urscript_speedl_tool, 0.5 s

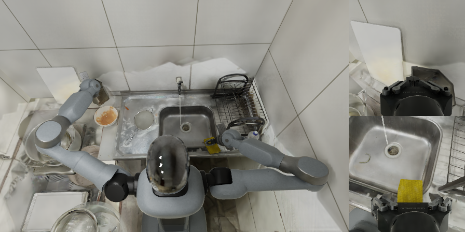R 239 1160 535, -14 92 38, 95 1 33, 92. L -600 979 870, -47 62 63, 85 11 51, 3. Camera 1344, -1 85 53, 100 1 0

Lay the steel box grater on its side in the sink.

speedl(in_tool([0.000, 0.000, 0.000, 0.00, 0.00, 0.00]), a=5) # right
rq_move(23) # right
speedl(in_tool([-0.011, 0.040, -0.044, -0.11, 0.09, 0.20]), a=5) # left
rq_move(255) # left
